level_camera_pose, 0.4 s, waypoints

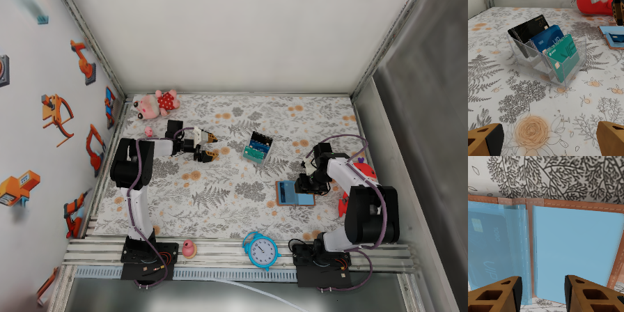R 259 912 344, -24 97 -3, 97 24 0, 31. L -91 882 530, 96 27 7, 8 -2 -100, 66. Camera 946, -1 87 48, 100 1 0
R565728336476597497597524500031 L477721383596527507508498400066

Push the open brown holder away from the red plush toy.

R560730337463593497593537505030 L477721382596527507508498400066
